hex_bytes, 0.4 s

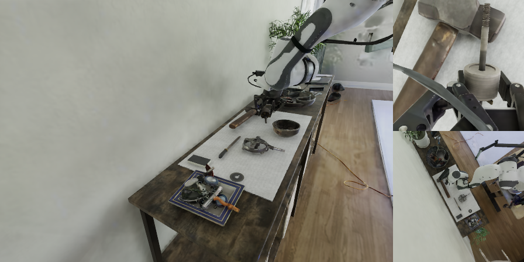R 294 370 872, -9 94 32, 98 14 -16, 44. Camera 408, -3 45 89, 100 7 0

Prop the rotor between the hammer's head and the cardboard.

8017FC807800800800F88
